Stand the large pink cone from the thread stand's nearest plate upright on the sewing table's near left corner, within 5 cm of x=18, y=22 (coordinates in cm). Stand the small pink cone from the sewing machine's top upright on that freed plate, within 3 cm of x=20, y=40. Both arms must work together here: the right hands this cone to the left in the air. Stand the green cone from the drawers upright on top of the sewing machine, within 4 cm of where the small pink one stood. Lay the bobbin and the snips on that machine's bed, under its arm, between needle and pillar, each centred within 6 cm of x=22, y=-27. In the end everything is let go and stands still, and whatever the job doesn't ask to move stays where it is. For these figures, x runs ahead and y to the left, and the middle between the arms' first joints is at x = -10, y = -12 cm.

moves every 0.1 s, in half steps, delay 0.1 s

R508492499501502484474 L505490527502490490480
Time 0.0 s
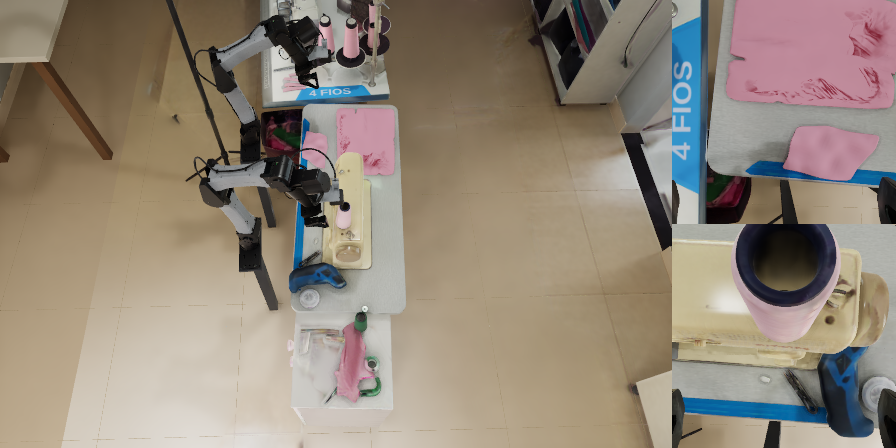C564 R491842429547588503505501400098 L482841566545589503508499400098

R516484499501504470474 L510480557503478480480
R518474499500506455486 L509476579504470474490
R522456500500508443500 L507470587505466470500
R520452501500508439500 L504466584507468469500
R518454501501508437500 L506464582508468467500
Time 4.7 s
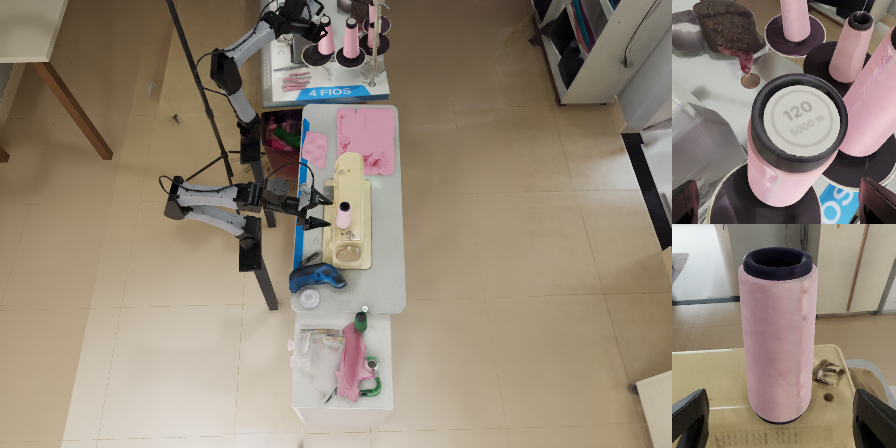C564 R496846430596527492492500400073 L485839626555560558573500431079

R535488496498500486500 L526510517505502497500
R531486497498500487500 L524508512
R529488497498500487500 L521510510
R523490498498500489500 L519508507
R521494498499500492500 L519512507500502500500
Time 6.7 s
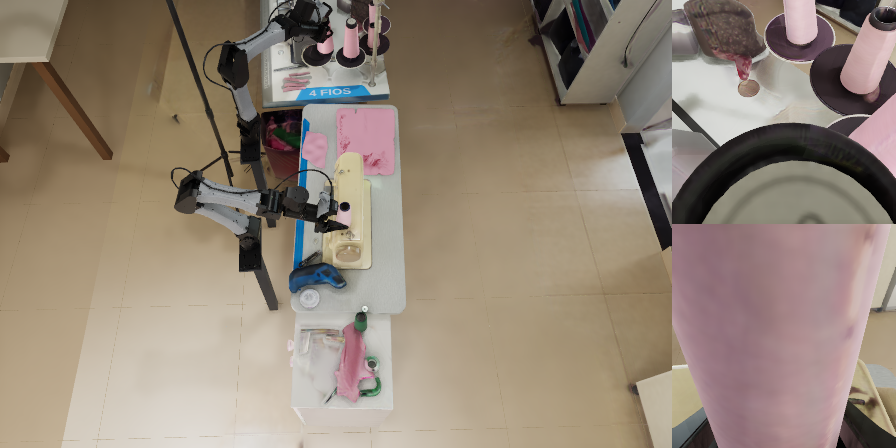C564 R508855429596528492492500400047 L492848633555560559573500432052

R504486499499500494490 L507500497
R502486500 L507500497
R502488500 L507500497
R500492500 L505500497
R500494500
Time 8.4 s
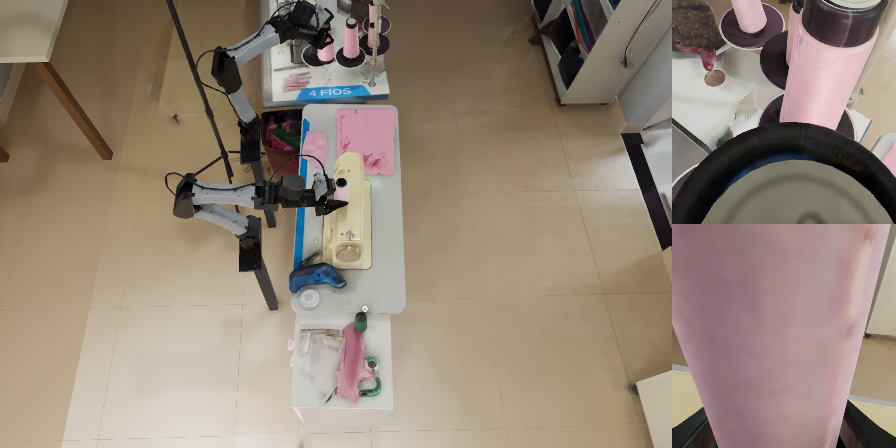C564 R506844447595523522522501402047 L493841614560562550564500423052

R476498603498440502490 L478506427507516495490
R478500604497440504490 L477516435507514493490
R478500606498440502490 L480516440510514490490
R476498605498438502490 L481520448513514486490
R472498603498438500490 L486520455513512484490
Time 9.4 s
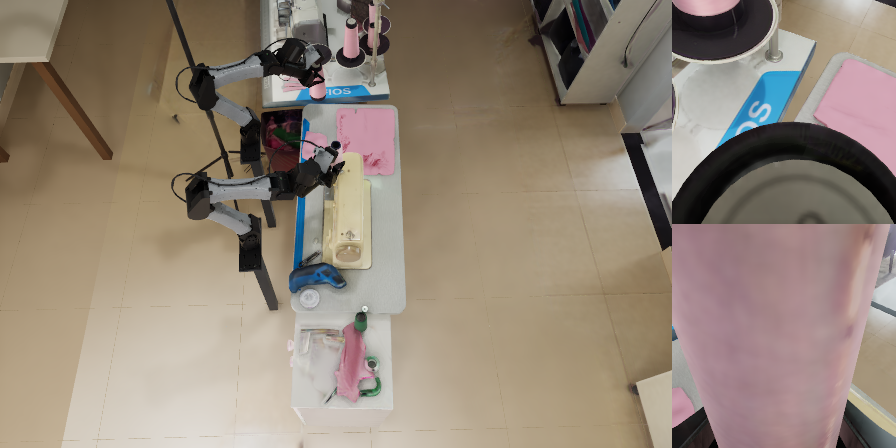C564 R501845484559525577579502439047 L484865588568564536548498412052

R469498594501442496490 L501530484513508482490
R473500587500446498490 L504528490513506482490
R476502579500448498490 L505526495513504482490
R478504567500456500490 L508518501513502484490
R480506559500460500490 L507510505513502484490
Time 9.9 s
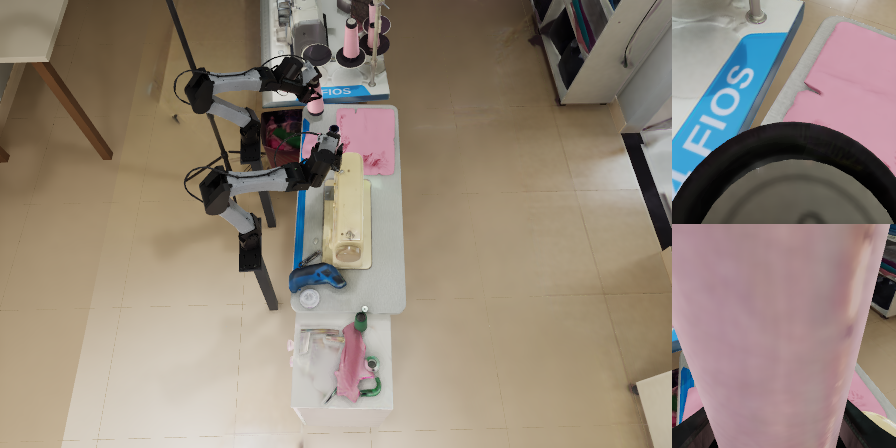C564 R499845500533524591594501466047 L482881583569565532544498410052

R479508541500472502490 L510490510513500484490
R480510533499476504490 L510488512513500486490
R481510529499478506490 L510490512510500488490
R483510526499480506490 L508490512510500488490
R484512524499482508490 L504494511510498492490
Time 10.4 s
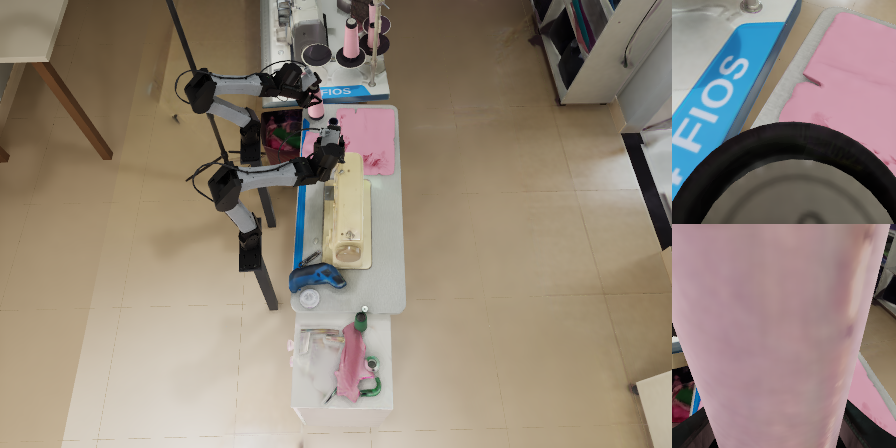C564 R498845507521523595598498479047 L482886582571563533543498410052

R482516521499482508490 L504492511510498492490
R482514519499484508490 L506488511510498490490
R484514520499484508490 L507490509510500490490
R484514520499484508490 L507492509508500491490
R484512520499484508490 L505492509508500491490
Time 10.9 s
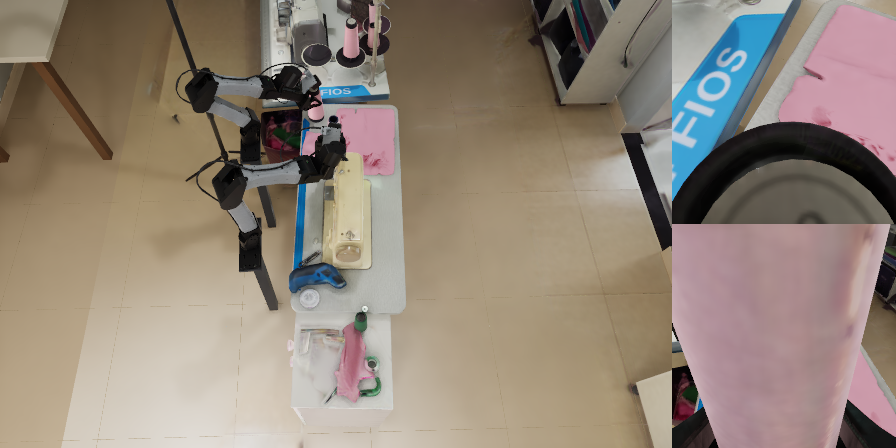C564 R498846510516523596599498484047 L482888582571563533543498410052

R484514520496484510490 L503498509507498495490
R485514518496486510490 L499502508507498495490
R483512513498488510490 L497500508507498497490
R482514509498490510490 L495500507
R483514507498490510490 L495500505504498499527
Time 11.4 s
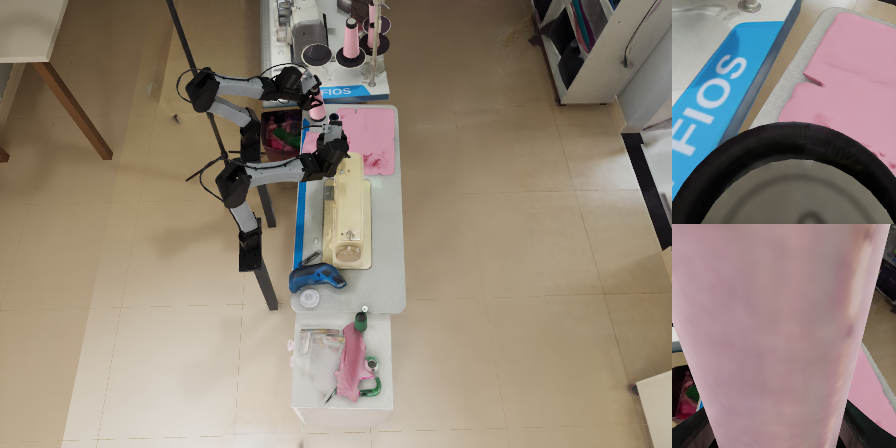C564 R498846512512523597599498488047 L483889583572560533543498410052

R484514507498492510490 L495500505504500501527
R484514507498492510490 L495500505504500499524
R487514506498492510490 L495500505
R491510505497494508490 L495500505
R496504501 L495498503
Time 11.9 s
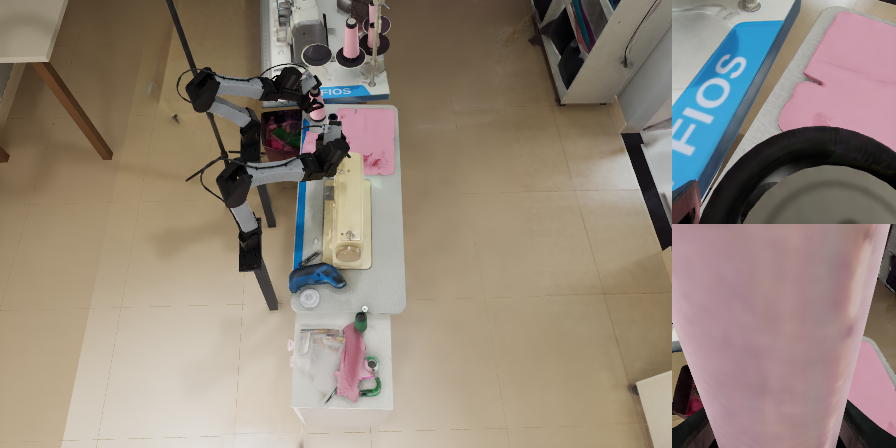C564 R496847513509524597600501491047 L483889582573560533542499409077

L497496504
L499496504
L499496504
L499498504
hold
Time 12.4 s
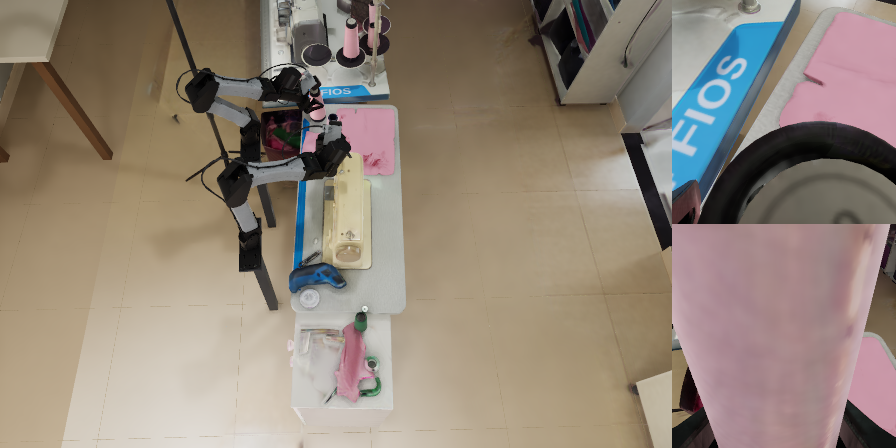C564 R496848513507525597600503492047 L482889583573560534542500409077

hold
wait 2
L474496487496500510500
L448492473493500517500
L436474458493508517500
L438462449491516515500
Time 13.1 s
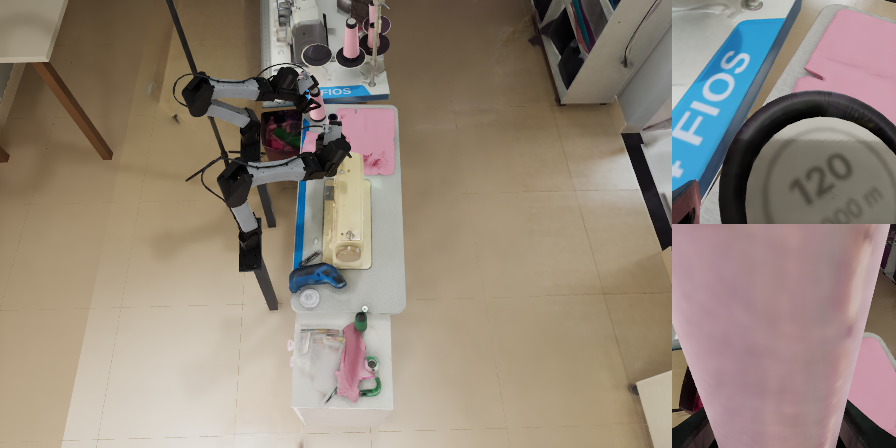C564 R496848513507525597600502492047 L479887581572560534542500409077

L449446442495530507491
L456436436495538503491
L469434434496546499495
L480432429496552497500
L490442427496554497500
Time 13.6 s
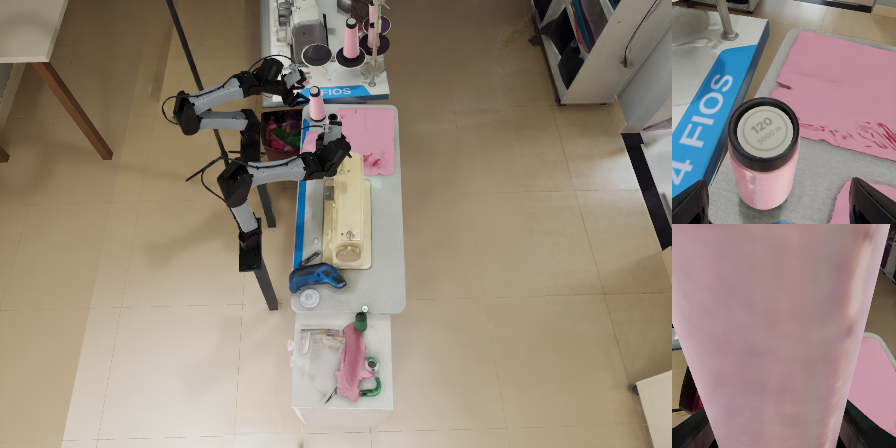C564 R496848513507525597600502492047 L471871574580555524528501404069

L497444422496556497500
L506442418497558495500
L510438420497558495500
L514440419494558497500
L514440417494558497500
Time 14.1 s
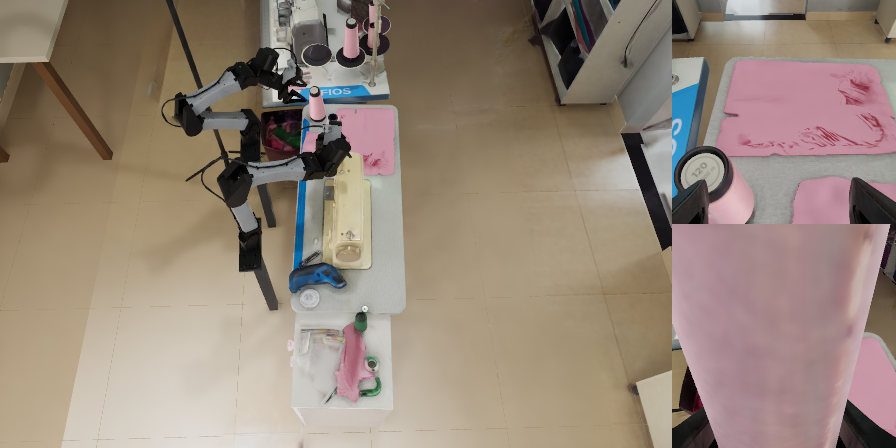C564 R496848513507525597600502492047 L471859564586552502501501400069

L515442413493558495500
L515442413493558495500
L513442413493558495500
L513438415493558495500
L513440415490558496500
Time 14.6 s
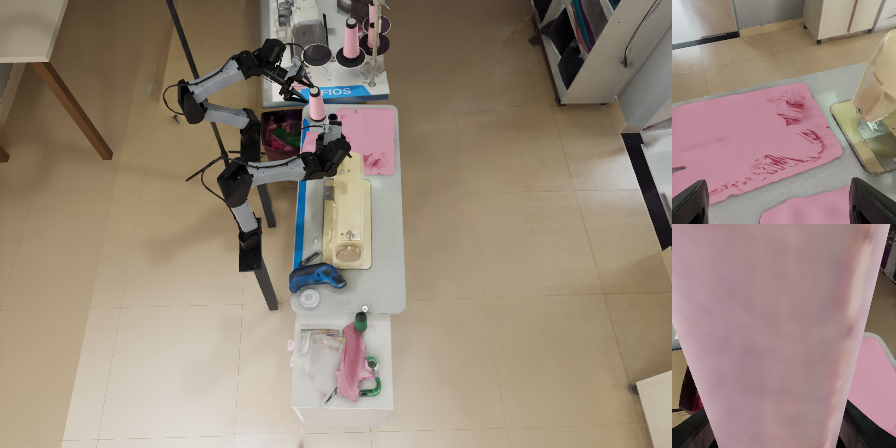C564 R496848513507525597600502492047 L476848552584548473469501405069

L511440415490558496500
L508442416490558498500
L506442420490556498500
L505446426490552500500
L502450429490548500500
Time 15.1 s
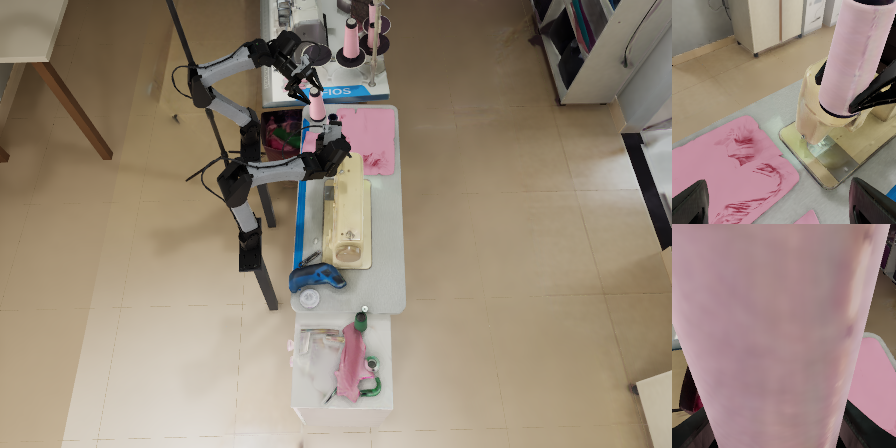C564 R496848513507525597600502492047 L482836538570544444437500422069

L499456437490542500500
L497464445491536503500
L496470455491530503500
L495474459491526505500
L492480464491522505500
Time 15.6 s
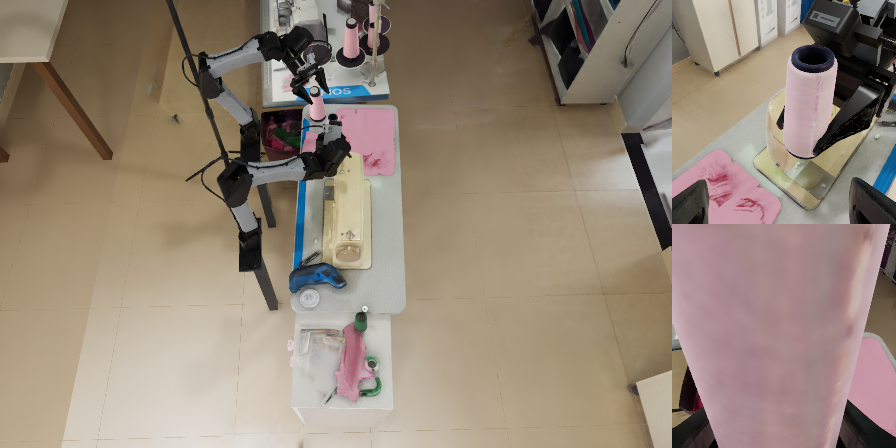C564 R496848513507525597600502492047 L485828530558541430423502437069

L491482468493520507500
L491484470493518507500
L491484472493518507500
L491488472493516507500
L492488474493516507500
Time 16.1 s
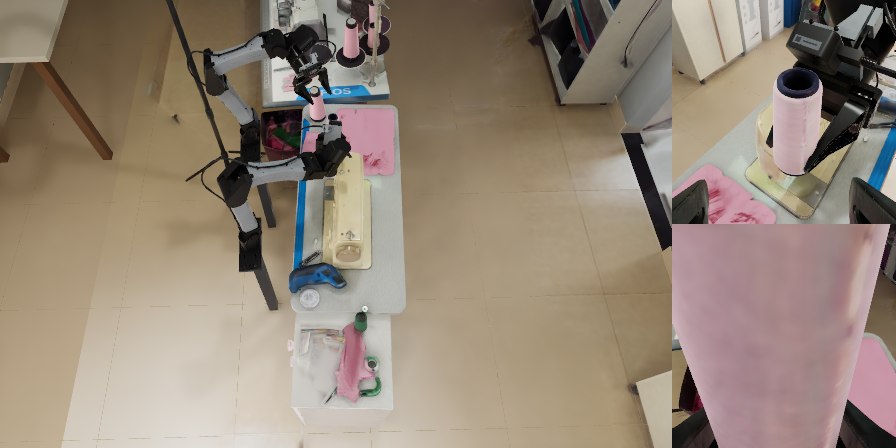C564 R496848513507525597600502492047 L487825527553540425418502443069

L492490478493514507500
L489492482493512507500
L487496483493510507500
L487496483493508507500
L489496484493508507500
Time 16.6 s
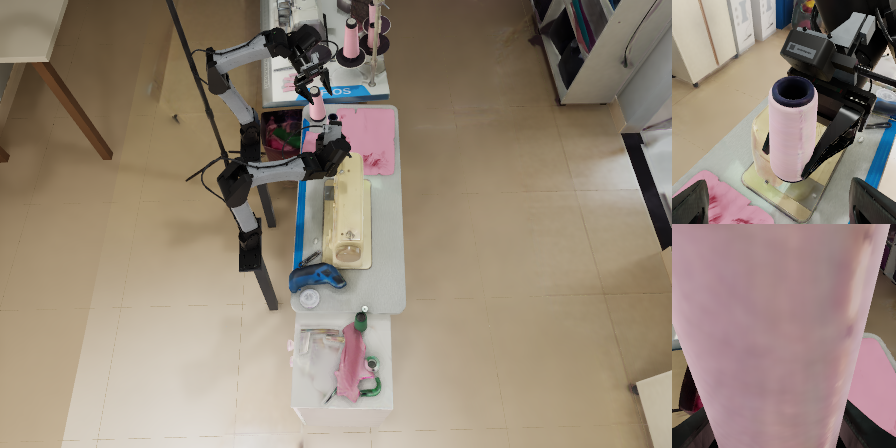C564 R496848513507525597600502492047 L487824526551540424416502445069

L488496486493508507500
L490496488495506505500
L493498491497504504500
L495500495
hold
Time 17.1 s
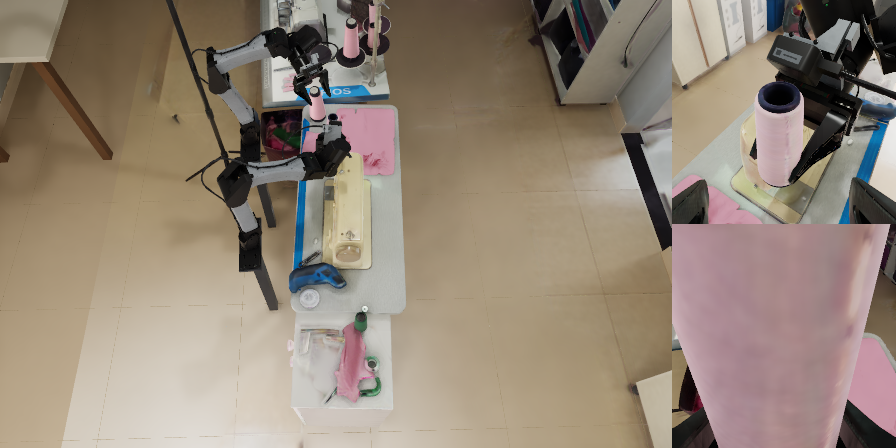C564 R496848513507525597600502492047 L485824524547539421415498448069

hold
hold
hold
L525506486501494496500
L546510471501490494500
L550524458501490494500
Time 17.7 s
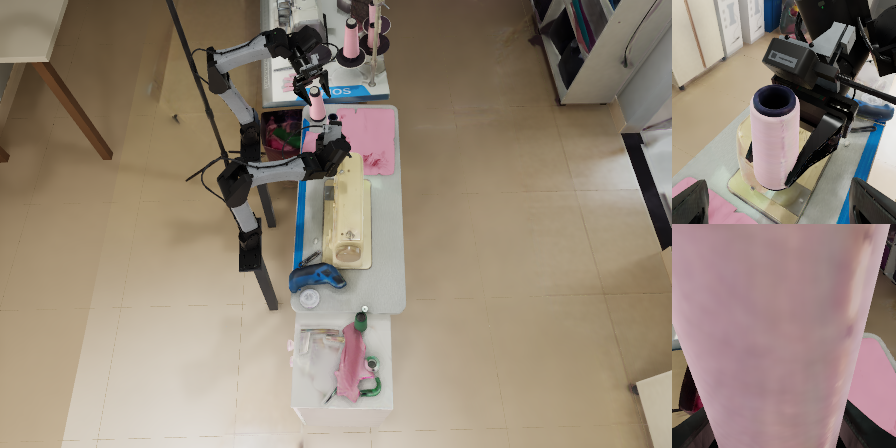C564 R496848513507525597600502492047 L485823523547539421414498449069

L548530460501490496500
L542526467501490496500
L536520470501490494500
L529512483501490494500
L527514486503490496500
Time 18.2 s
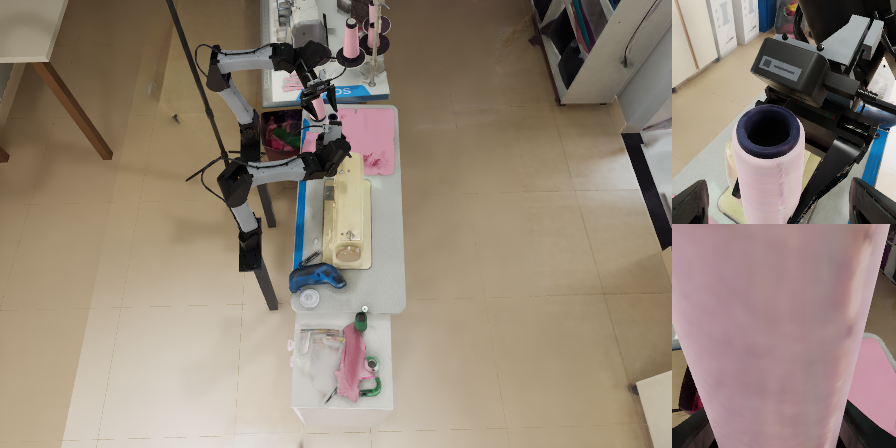C564 R496848513507525597600502492047 L491830512545539419413497451069

L526514488503490496500
L522516492502492498500
L522520492502492500500
L524520492502492500500
L519518493502492500500
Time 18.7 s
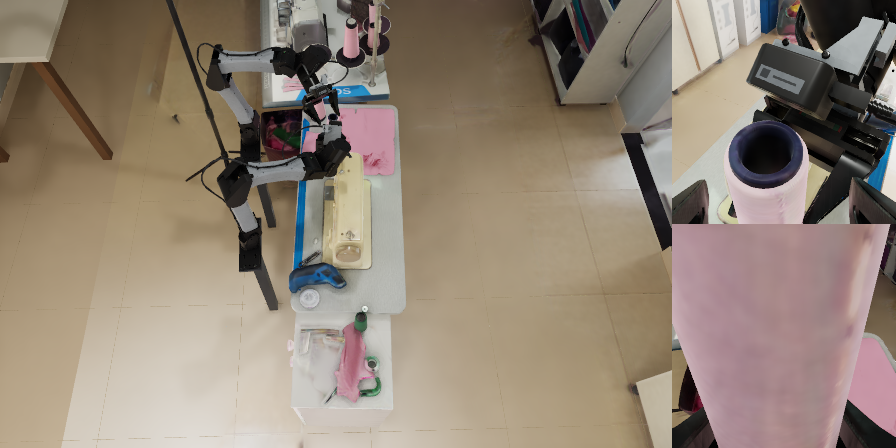C564 R496848513507525597600502492047 L493831509545539420413498450069

L519518495502492500500
L521516496502492500500
L521516494502494498500
L521518494502494500500
L519518495502494500500
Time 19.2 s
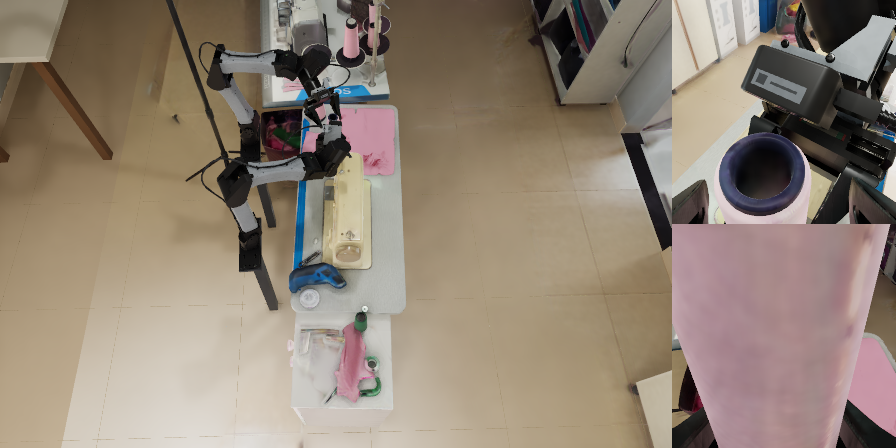C564 R496848513507525597600502492047 L494832507545539420413498450069

L517520495502494500500
L515518496502494500460
L514516500502492500460
L514514502502492500460
L506514499500496502461
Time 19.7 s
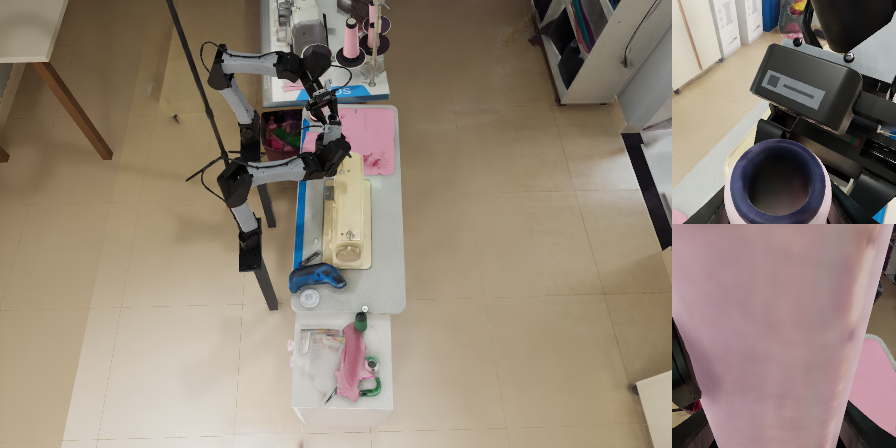C564 R496847513506525597600502493047 L496833506546539420414499450040

L506514499500496502461
L506514499500496502461
L504512499
L504512501
L504512501501494504490
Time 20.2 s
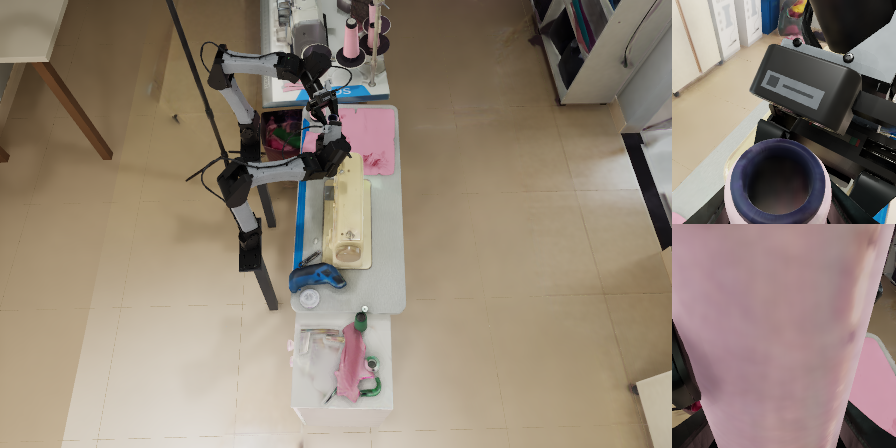C564 R496848513507525597600501492047 L496833506546538420413499450040

L504512501501494504490
L504512501501494504490
L504512501501494504490
L504510501501494504490
L504512501501494504490
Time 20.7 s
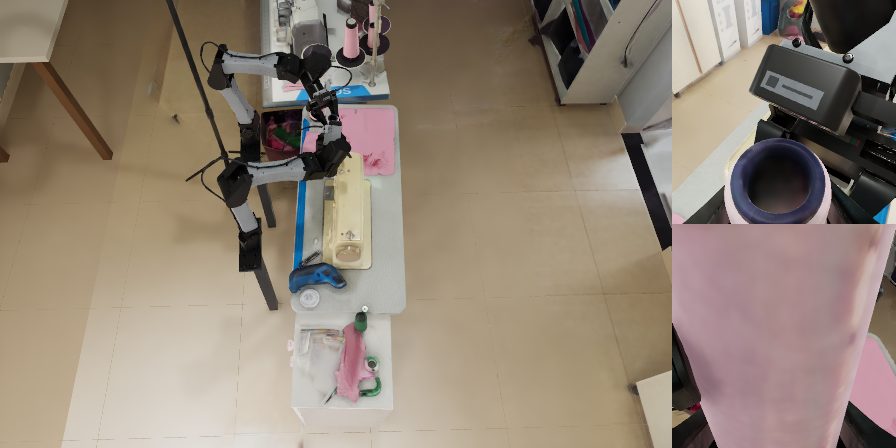C564 R496848513507525596600501492047 L496833506546538420413499450040

R498500502502500500525 L502512502501494504490
R498500502502500500525 L502512502501494504490
R498500502502500500522 L502510502501496504490
R498506498 L503496505
R494512466497502504500 L495492532
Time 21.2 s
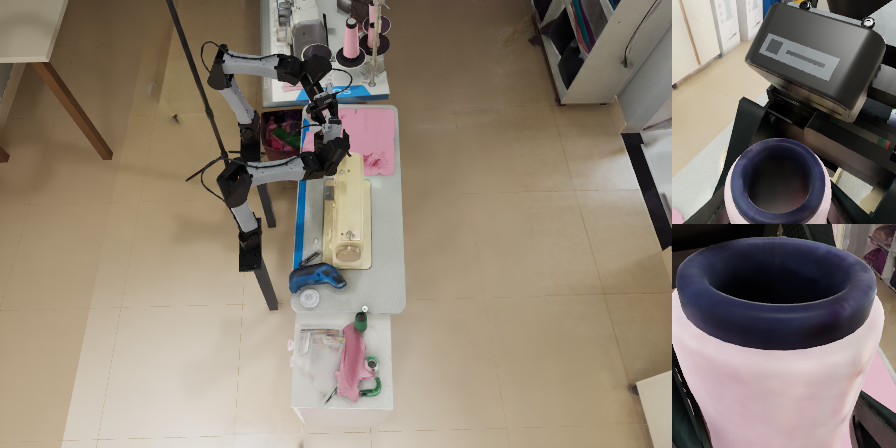C564 R496846514508523597600500492070 L496836505546540421414496448040

R489516437495502507500 L486494556500500498490
R491514413493510507500 L484492578500494498490
R494516404493516507500 L479488584501490496490
R489522409492520509500 L474482579499486494490
R489526413492524511500 L474484577499484494490
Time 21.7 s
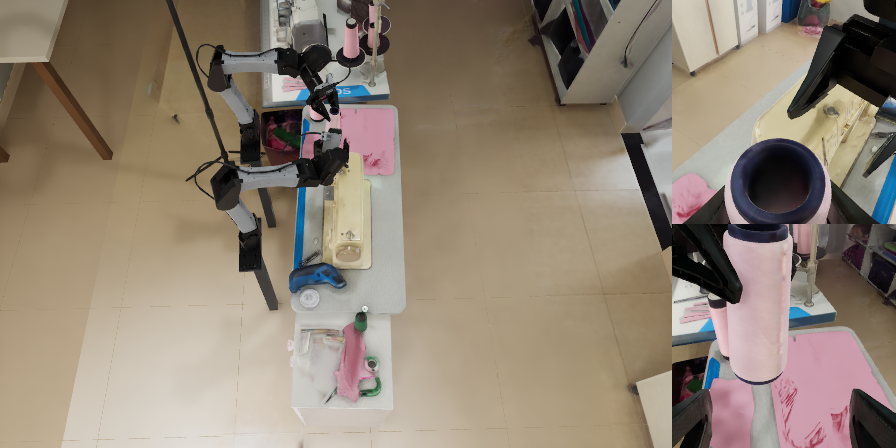C564 R497844501518525595598499482070 L497836518553542426420496440040

R489528413492528513500 L474492577499480496490
R493528412492530513500 L476496577499480496490
R497530410490532512500 L478498577498478498490
R497532410490534512500 L478496577499478496490
R497536410489534514500 L479496575499478496490
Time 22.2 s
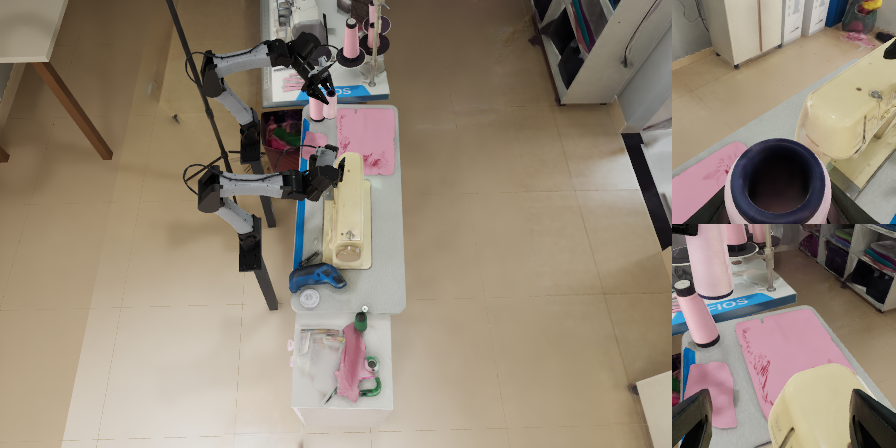C564 R497843483536527589593499462070 L495836536567541439434497425040

R495536410491534515500 L479496575499478496490
R497534410491534515500 L481496576499478496490
R497536412493534515500 L481494576499476496490
R497534412493534515500 L481496576499476496490
R495534412493534515500 L481494574501476494490
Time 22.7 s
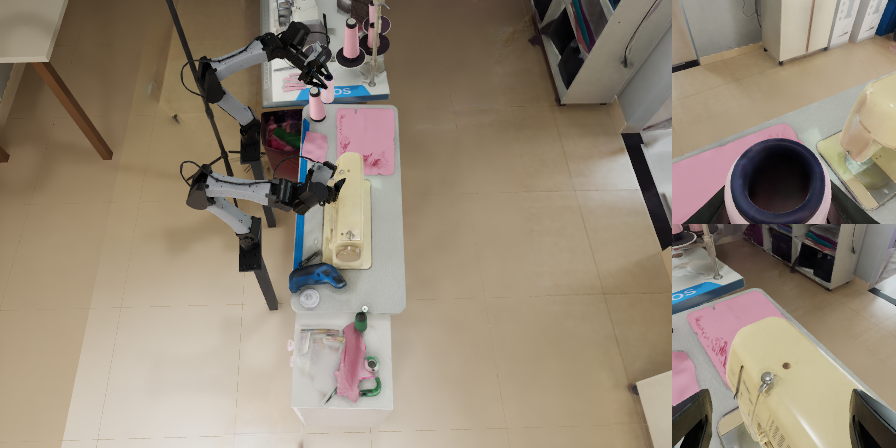C564 R498844464557531576580500440070 L493836555579541455452497412040

R497532410493534515500 L483494574501478494490
R495532412495534515500 L483492574501478494490
R497530412496534513500 L485492577501476494490
R497526412496534513500 L489492577501476494490
R497524410496536513500 L490492580503476494490
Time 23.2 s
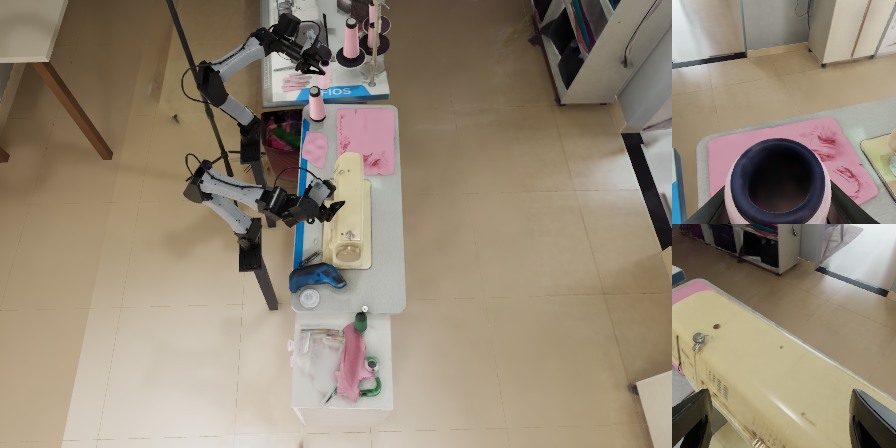C564 R499845446573535559562500422070 L490836572587541473472497404040

R497522410496536513500 L493494586503474494490
R498518408496536511500 L494496590503472494490
R500514409496536511500 L494494592503470494490
R500514407496536510500 L494492592505468495490
R502516405498538512500 L494494594505468495490
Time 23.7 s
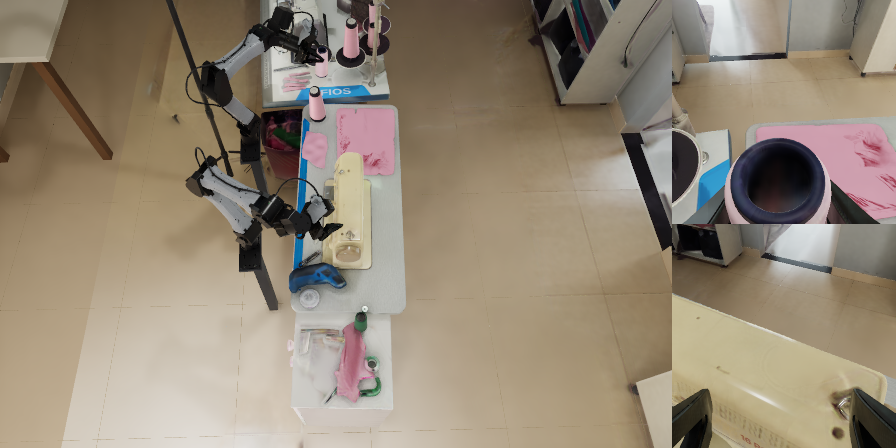C564 R499847429583539539543500410070 L489837587591541489489497401040

R505522401500540512500 L491496596505466495490
R507520400500540510500 L491496600505466497490
R508522398499540508500 L491498600505466497490
R508522398499542508500 L490498602507464497490
R508528398499542508500 L490496602509462495490
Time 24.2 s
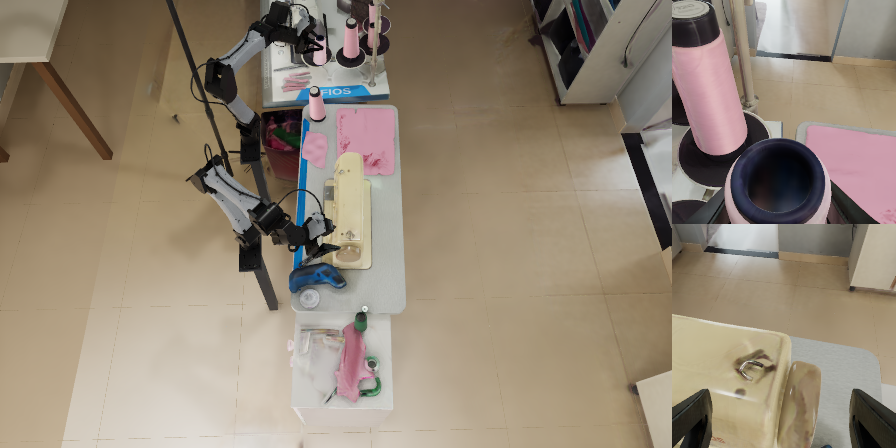C564 R499849411588544517519500402070 L487838604591541508511497401040

R508536398499544506500 L488494603509462493490
R507548400499544506500 L489502600509462493490
R505560403501546508500 L487514597509464493490
R506570408503546509500 L490524580507470495490
R504572409503548509500 L492528568509474495490
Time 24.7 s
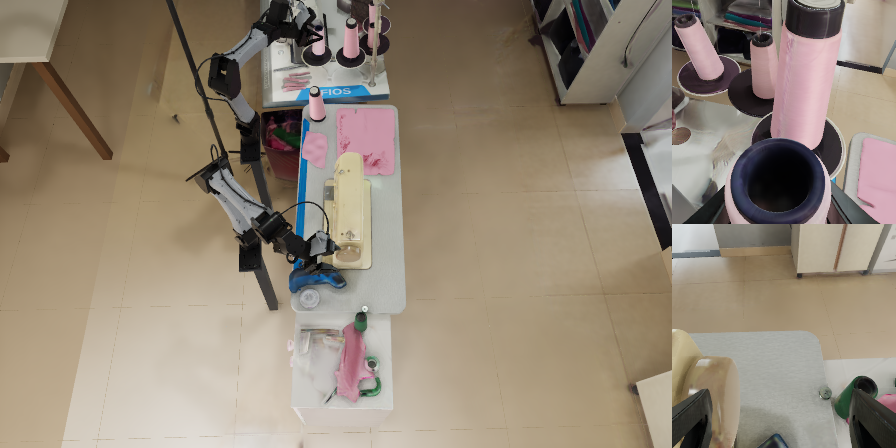C564 R500855393588546491490499400070 L486842622586541531535497406040

R505576414503548507500 L495528550509482495490
R504578417503548507500 L496528536507488497490
R507582424503546507500 L498522526507494497490
R508582432503544507500 L497518520509496497490
R509580447503538507500 L495518515507498497490
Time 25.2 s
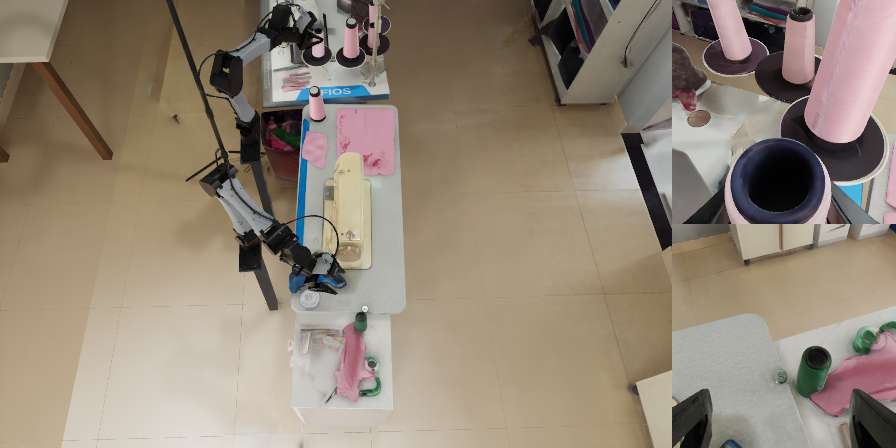C564 R501868379580551469463500407070 L485851627583542538543497410040

R508578453503536507500 L496518513504498499490
R507570461503530507500 L496510511
R508564467503526507500 L494510511
R504556474503522507500 L494510509502498500529
R503552480501518506500 L494510509502498500529
